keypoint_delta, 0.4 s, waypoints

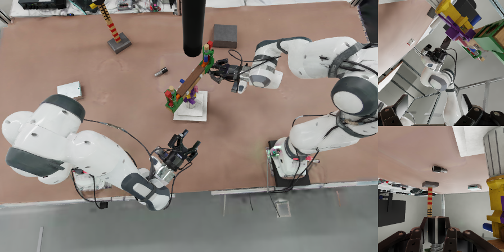R 93 939 588, -89 28 36, -37 3 -93, 28. L 17 903 229, 63 -11 77, -60 -70 39, 84. Camera 1164, 0 96 29, 100 0 0

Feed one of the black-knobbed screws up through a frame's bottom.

R499500502490501471510500522 L500500500500500500500500500
